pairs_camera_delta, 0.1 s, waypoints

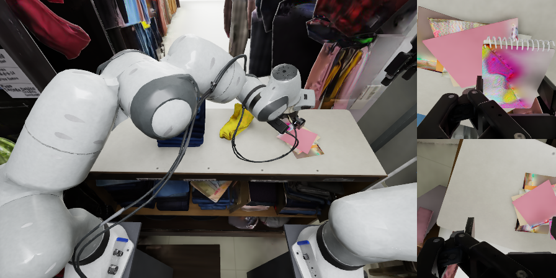R 602 -185 611, 1 63 78, -95 26 -20, 87. L 356 -72 827, 40 35 85, -55 -65 53, 65. Camera 705, -1 -63 -78

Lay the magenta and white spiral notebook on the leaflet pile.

R: position x=+1 y=+0 z=+0 rotation rx=-0.2 ry=+0.1 rz=-0.5 grip=+1 | L: position x=+28 y=+13 z=+19 rotation rx=+0.2 ry=+0.7 rz=+1.3 grip=-25
